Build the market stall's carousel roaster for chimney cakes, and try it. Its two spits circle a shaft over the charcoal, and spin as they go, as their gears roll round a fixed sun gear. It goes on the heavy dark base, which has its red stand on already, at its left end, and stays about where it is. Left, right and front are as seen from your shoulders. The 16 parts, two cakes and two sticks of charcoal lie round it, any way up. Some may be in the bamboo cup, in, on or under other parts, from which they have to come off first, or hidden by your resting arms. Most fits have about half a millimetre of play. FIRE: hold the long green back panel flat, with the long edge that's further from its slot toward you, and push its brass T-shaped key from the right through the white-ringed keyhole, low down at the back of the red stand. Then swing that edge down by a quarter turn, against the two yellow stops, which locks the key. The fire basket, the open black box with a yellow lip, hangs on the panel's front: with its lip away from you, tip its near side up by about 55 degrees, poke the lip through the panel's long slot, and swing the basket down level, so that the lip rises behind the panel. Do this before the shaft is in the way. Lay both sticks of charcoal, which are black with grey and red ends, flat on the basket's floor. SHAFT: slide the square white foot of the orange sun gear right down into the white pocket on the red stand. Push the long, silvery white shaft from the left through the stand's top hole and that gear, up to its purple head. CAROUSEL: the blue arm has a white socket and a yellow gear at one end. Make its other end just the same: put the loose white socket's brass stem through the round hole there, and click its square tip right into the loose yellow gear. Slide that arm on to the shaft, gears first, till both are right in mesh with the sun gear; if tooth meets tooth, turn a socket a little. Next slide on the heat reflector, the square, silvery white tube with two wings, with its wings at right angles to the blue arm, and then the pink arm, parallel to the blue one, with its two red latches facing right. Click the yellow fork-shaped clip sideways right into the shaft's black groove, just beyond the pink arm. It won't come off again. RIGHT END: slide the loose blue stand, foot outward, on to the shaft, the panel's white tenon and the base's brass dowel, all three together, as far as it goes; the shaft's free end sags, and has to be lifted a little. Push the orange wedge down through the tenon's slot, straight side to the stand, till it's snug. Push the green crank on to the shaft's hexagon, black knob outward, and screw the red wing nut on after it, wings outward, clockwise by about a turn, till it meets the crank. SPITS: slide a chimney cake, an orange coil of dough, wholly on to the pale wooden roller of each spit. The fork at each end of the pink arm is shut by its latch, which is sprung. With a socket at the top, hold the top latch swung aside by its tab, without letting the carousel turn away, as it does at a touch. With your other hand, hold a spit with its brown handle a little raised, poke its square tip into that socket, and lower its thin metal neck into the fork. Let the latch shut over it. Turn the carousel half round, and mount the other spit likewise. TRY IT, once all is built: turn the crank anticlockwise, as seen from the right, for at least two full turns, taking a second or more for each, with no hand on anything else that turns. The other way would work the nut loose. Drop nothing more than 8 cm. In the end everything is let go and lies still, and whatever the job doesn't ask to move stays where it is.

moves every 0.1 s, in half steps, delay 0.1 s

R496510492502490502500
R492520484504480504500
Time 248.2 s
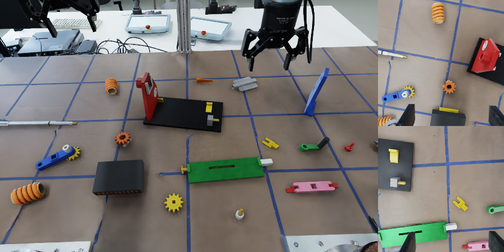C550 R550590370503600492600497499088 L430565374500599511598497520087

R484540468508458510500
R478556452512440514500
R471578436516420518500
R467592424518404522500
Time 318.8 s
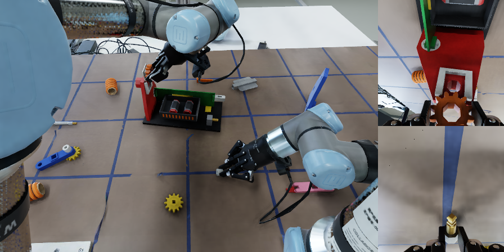C550 R521650329431572498503500400019 L465608395431570520485514402052

L496514494492500500490
L498514496486500502490
L498514498480500502490
L500514500478500504490
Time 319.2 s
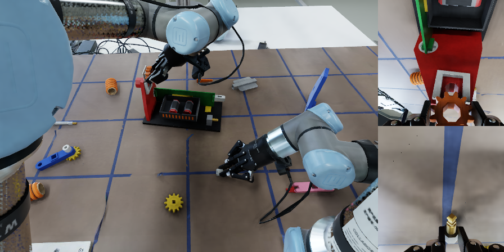C550 R521650329431572498503500400019 L465609395431570519485511402052

L500512500482500502490
L500508500488500502490
L500506500492500502490
L500504500
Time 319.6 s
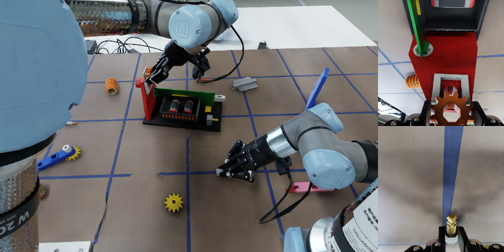C550 R521650329431572498503500400019 L465610395431571514484504401052

hold
hold
hold
hold
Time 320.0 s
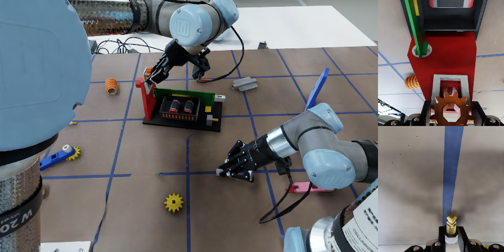C550 R521650329431572498503500400019 L465610395430570513484502401052

hold
L500506500498498500490
L500512500494498500490
L500522500
L500530500
L500538500
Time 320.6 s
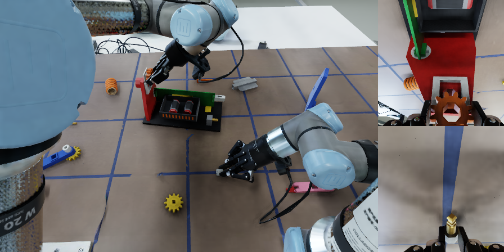C550 R521650329431572498503500400019 L465612395430570511485501401052

L500542500
L500540500
L500536498
L500526498
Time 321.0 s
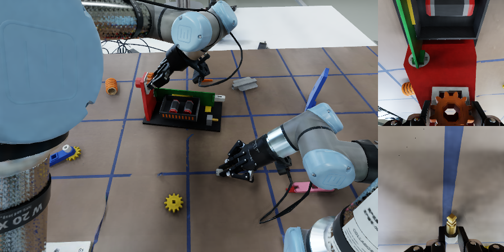C550 R521650329431572498503500400019 L465616395430571510485500401052

L500518498
L500510500
L500506500
hold
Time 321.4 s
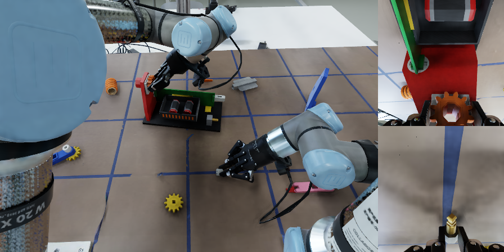C550 R521650329431572498503500400019 L465618395430571510485500401052

hold
hold
hold
R500500500500500500514 L500500500500500500514
R500500500500500500514 L500500500500500500514
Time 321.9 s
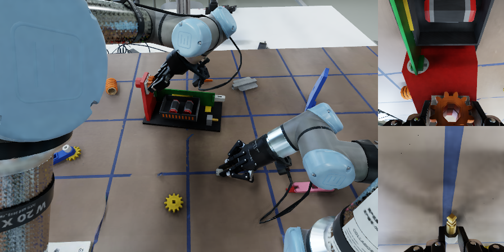C550 R521650329431572498503500400019 L465619395430571510485500401052

R500500500500500500514 L500500500500500500514
R500500500500500500514 L502500500500500500514
R500500500500500500510 L500500500500500500513
hold
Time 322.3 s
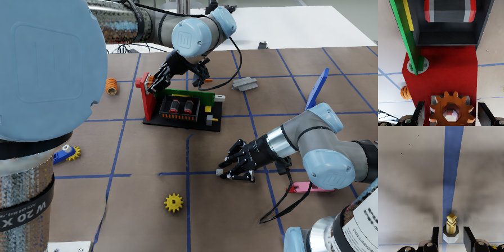C550 R521650329431572498503500400033 L465619395430571510485500401066

R512488500 L514486498
R522478500 L528472494
R528466500500500492509 L542454492500502500500
R530460502502500484509 L552442488498504500500
R512464500502500462509 L534438482490512498484
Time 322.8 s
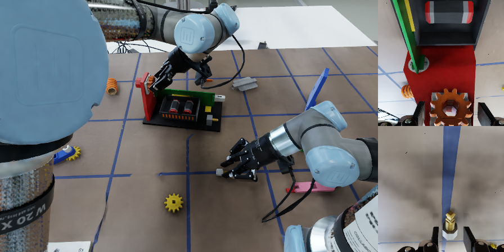C550 R523648329431573498504500400033 L467616394430571510485499401066

R496468500502500442509 L514438476480520496484
R478474500503500422500 L472436462464538492484
R466474502505502406500 L438432452448552488490
R458472504507502396500 L404438437434570485500
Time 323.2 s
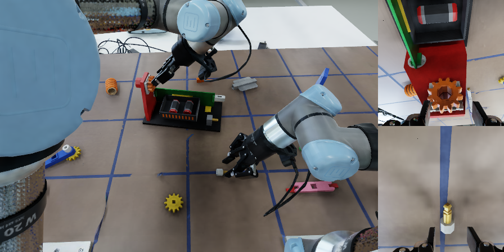C550 R523645328448586496504499400042 L469609391432572510477492403052

R452470506509502390500 L381440427424582481500
R448470504509502386500 L367452419420594479500
R446468504509500384500 L361464415418600477500
R446468502509500384500 L357478413420606477500
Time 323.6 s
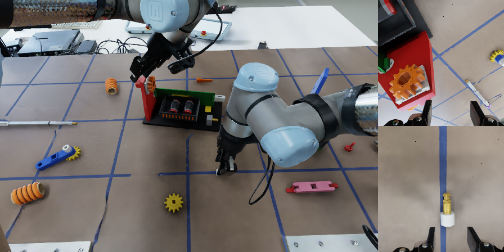C550 R519643329491600497503498400042 L456602383440580507447467422050

R446466502509498386500 L355488411422608475500
R452470500509498398500 L355494411426612473500
R456472500507498410500 L353498409428616471500
R464478500507498428500 L353502409432618471500
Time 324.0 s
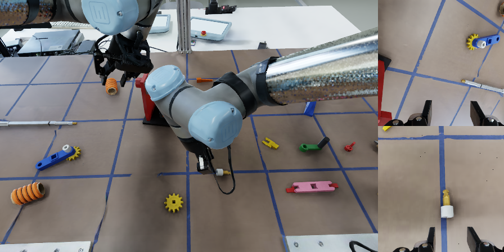C550 R513639329537593499502498400042 L439601373451587503418455465050

R472482500504498442500 L351506409434622469500
R482488500504498462500 L351524409438624468500
R488492500502498476500 L351542409442624466500
R494496500502500488500 L353576411446624466500
